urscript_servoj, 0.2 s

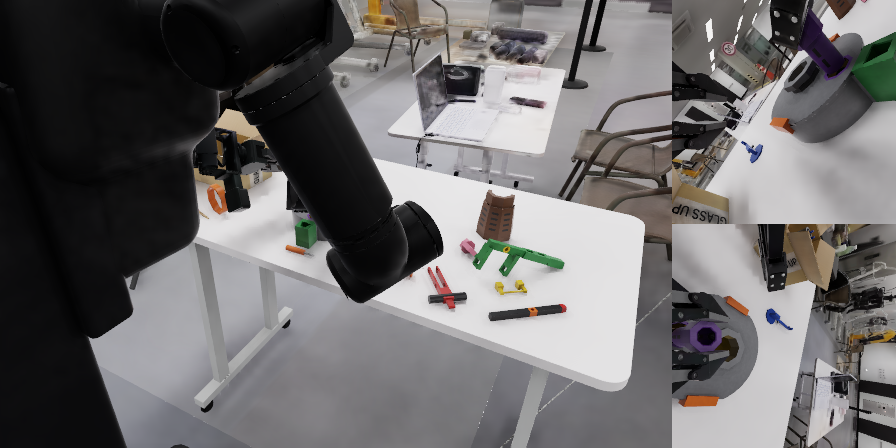R joints -17 -24 54 -104 -38 27 -30, 447 42 119, 76 42 -49, 49 -87 0, 32. L joints -60 52 -118 -109 -76 50 -31, 477 167 134, 88 -19 -43, -9 83 -55, 23. Camera -345 -555 631, 70 48 -52, 56 -83 -1
servoj([-0.2905, -0.4128, 0.9400, -1.8219, -0.6714, 0.4793, -0.5175]) # right
rq_move(178) # right
servoj([-1.0514, 0.9037, -2.0547, -1.8956, -1.3312, 0.8807, -0.5423]) # left
rq_move(201) # left

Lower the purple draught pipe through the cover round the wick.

servoj([-0.2856, -0.4057, 0.9486, -1.7975, -0.6620, 0.4611, -0.5069]) # right
rq_move(255) # right
rq_move(202) # left
